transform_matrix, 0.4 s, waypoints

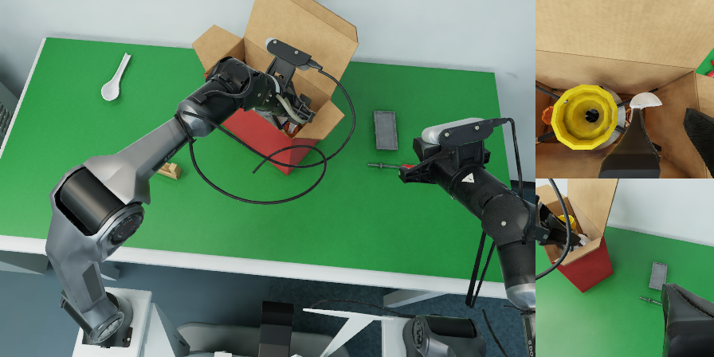R 296 -243 252, 77 27 -58, 32 -95 0, 0. L 405 -26 190, 41 -42 -81, -57 -81 13, 47. Camera -30 1 861, 38 2 -93, 7 -100 0
right matrix: 0.549 0.324 0.770 0.296 0.185 -0.946 0.266 -0.243 0.815 -0.003 -0.580 0.252; gripper: 0.000
left matrix: 0.714 -0.568 0.409 0.405 -0.408 -0.813 -0.416 -0.026 0.569 0.130 -0.812 0.190; gripper: 0.047

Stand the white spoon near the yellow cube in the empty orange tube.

right matrix: 0.550 0.323 0.770 0.295 0.185 -0.946 0.265 -0.243 0.815 -0.004 -0.580 0.254
left matrix: 0.717 -0.564 0.409 0.388 -0.412 -0.817 -0.404 -0.007 0.562 0.121 -0.818 0.247; gripper: 0.046
